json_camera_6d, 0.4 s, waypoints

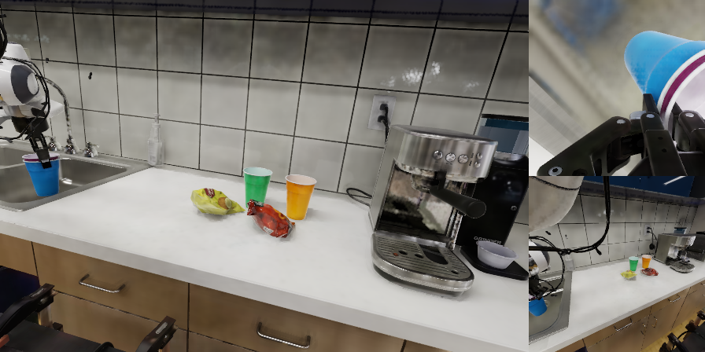R -687 -40 811, -15 83 54, -68 -48 55, 10. Camera 329, 10 -95 -28
{"arm": {"position": [-0.687, -0.040, 0.811], "rotation": [-0.720, 0.289, -0.631, -0.679, -0.483, 0.553], "gripper": 0.010}}

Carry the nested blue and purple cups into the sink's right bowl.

{"arm": {"position": [-0.694, 0.019, 0.835], "rotation": [-0.724, 0.278, -0.632, -0.672, -0.494, 0.552], "gripper": 0.010}}
